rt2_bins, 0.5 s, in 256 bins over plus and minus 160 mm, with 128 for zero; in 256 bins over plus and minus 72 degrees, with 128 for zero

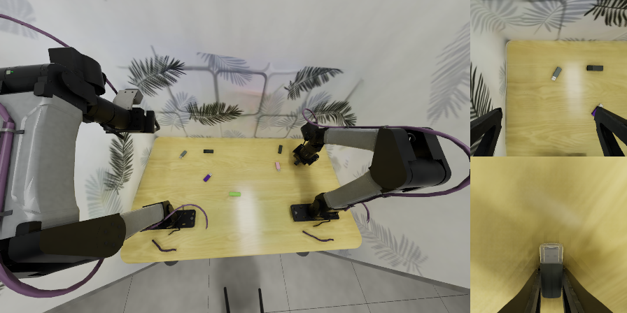R 258 -319 14, 4 -7 -100, -80 -60 1, 18. L 272 347 292, 45 -2 -89, -3 -100 1, 85. Camera -46 61 645, 48 -5 -88, -5 -100 3

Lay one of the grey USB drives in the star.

0 113 176 152 128 128 149 222 156 111 13 134 148 98 86
